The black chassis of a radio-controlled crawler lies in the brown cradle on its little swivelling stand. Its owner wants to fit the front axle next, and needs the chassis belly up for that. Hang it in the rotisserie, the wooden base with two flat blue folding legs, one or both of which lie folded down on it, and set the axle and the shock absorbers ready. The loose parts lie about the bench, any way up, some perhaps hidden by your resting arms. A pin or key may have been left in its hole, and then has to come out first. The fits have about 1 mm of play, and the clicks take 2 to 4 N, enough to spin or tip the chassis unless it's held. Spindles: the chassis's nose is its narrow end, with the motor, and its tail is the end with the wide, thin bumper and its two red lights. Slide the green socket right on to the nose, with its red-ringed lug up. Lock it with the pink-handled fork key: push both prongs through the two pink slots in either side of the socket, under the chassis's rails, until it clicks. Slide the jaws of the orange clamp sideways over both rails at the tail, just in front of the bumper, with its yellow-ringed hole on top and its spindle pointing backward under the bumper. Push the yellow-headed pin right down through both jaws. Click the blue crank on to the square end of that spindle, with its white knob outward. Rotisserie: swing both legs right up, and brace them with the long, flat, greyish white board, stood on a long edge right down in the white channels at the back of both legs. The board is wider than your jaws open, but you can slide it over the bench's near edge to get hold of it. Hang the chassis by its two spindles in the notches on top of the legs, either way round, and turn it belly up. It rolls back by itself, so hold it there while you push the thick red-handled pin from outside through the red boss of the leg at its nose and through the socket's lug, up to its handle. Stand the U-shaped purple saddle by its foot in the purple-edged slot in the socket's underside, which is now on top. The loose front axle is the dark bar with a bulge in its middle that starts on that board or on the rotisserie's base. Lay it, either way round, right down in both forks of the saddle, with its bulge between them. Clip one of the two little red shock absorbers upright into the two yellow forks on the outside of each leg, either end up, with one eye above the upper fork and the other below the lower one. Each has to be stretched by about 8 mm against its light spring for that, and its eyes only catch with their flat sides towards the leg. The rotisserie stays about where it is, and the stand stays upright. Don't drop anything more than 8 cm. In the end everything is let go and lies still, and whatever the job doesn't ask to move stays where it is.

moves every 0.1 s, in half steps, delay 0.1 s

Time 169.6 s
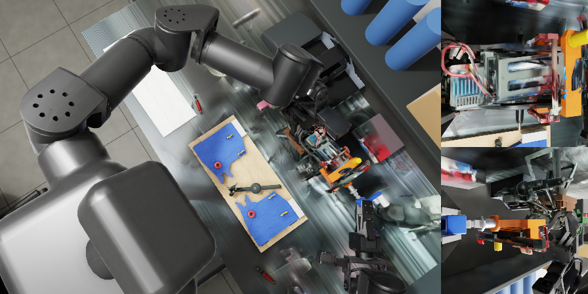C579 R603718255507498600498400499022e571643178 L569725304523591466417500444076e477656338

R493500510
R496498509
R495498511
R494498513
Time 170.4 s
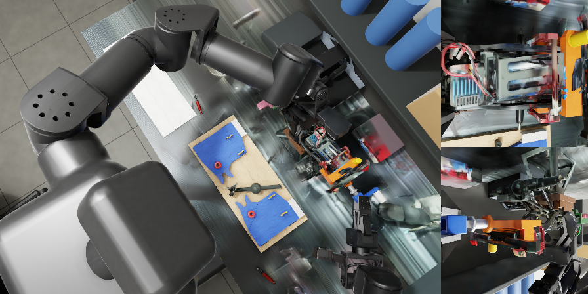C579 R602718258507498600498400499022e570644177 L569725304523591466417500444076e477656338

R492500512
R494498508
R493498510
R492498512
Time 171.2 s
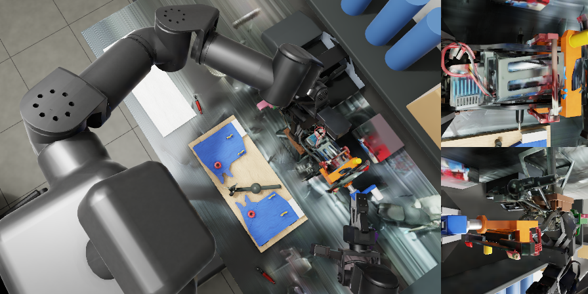C579 R600718260507499600498400499022e570643177 L569725304523591466417500444076e477656338

R496498507
R496498507
R496498507
R496498507
R497498505
R497498505
R497498505
R497498505
R497498505
R497498505
R497500505
R497500505
R497498505
R498498503
R499500502
R501500498
R500500500500498500524 L501500498500500500532
R500500500500500500524 L501500498500500500532
R501500498500500500520 L500500500500500500527
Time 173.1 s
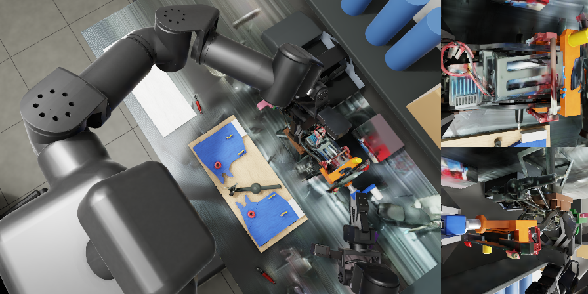C579 R600718260507499600499400499024e571643177 L569724304523591466417500444079e477656338

R504502493500502500505 L498502506500498500510
R506502495 L498502506
R506502495 L499502509
R504502493 L500502510
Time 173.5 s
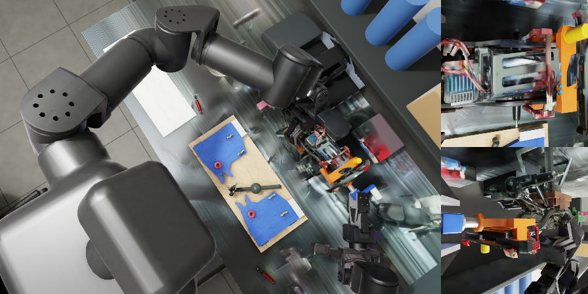C579 R599718261506498600499400498044e571643177 L569724303523591465417500445107e477656338

R504502493 L499502512
R505504475 L494484515
R505504457 L490466522
R497512452493498500500 L487448530
R486514457490494500500 L484440535503500499500
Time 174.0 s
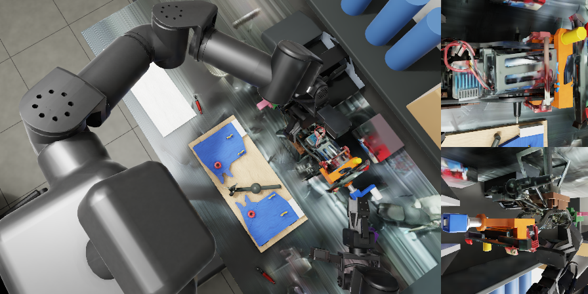C579 R599718258506498600499400498044e570643176 L568721303523591465417500445107e476655339

R470524470483488500510 L471448529509504501500
R457534478474484502510 L460460519513506502500
R445538485469480503507 L439480507519512503478
R438542484466476501500 L423490503527516504478
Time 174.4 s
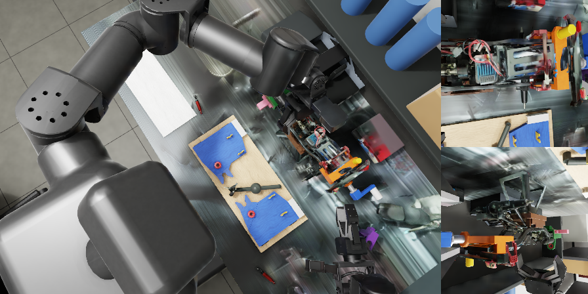C579 R590724253494513599500401513053e571639173 L561711307521593470414502449104e471648345

R433538488463480501500 L403496500530520506462
R430534496458484501500 L392498499532522507474
R435522504458492498500 L389512514527518506463e446486526
R438514509459498496500 L391522525521514505475e432494526
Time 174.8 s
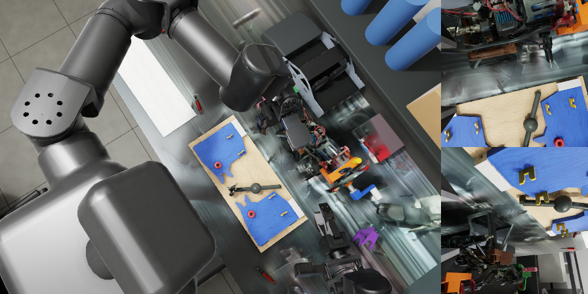C579 R577732251481538590497408538053e572632174 L543710306515598485408508462066e466643350

R439504514459506496500 L394540539508506506477
R444500518458510494500e497462486 L403546547502502504488
R442496521460510495500e499472497 L409554559499496504493
R444494525463512494500 L412560559495496504500
